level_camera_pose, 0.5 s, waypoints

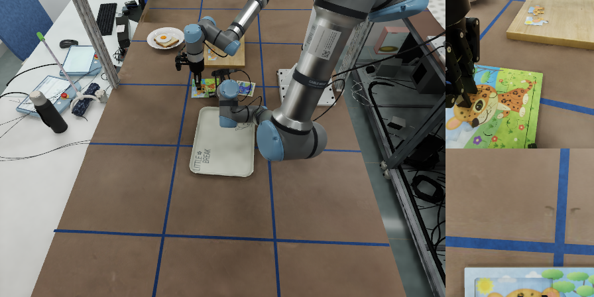R -136 968 1102, 0 100 1, -3 -1 100, 22. L -29 965 1040, -16 72 68, 98 1 22, 0. Camera 984, -1 81 59, 100 1 0
R466742526500600501497499600022 L493741510484572568598501522000

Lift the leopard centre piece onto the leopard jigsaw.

R466742526500600501496499600000 L493742510484572567598500522000
